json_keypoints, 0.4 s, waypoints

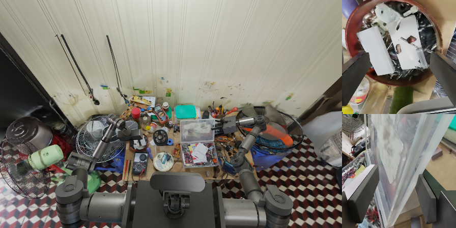R 563 -277 209, 2 87 -49, 85 -27 -46, 31. L 483 275 104, 14 -11 -98, -8 99 -13, 56. Camera -84 26 1330, 55 0 -83, 4 -100 3
{"right": {"points": [560.5, -381.8, 267.9, 541.1, -270.3, 220.8, 583.9, -284.1, 197.7]}, "left": {"points": [466.4, 288.9, 222.6, 479.5, 312.6, 99.7, 485.8, 237.7, 109.3]}}

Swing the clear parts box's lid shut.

{"right": {"points": [545.6, -387.9, 277.2, 522.0, -278.2, 229.4, 563.0, -283.6, 216.4]}, "left": {"points": [466.4, 288.9, 222.3, 479.5, 312.3, 99.4, 485.8, 237.6, 109.1]}}
